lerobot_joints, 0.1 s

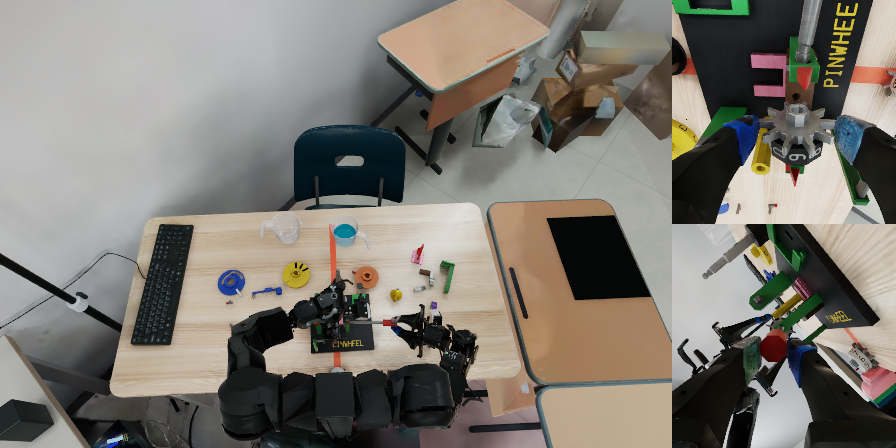R joints 1 17 27 55 86 -6 -88, 239 -166 99, 42 84 -35, -63 -1 -77, 18. L joints -46 -11 77 78 -42 -23 82, 247 4 92, 2 0 -100, -100 -5 -2, 56. Camera -87 -10 1242, 50 0 -87, -3 -100 -2
{"right_j1.pos": 1.2, "right_j2.pos": 17.1, "right_j3.pos": 27.0, "right_j4.pos": 54.5, "right_j5.pos": 85.5, "right_j6.pos": -6.2, "right_j7.pos": -88.2, "right_grip.pos": 20, "left_j1.pos": -45.9, "left_j2.pos": -11.5, "left_j3.pos": 76.8, "left_j4.pos": 78.2, "left_j5.pos": -41.7, "left_j6.pos": -23.1, "left_j7.pos": 82.2, "left_grip.pos": 61}

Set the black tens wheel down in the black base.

{"right_j1.pos": 1.1, "right_j2.pos": 16.9, "right_j3.pos": 26.9, "right_j4.pos": 54.6, "right_j5.pos": 85.4, "right_j6.pos": -7.0, "right_j7.pos": -88.2, "right_grip.pos": 4, "left_j1.pos": -45.9, "left_j2.pos": -11.5, "left_j3.pos": 76.8, "left_j4.pos": 78.2, "left_j5.pos": -41.7, "left_j6.pos": -23.1, "left_j7.pos": 82.2, "left_grip.pos": 47}
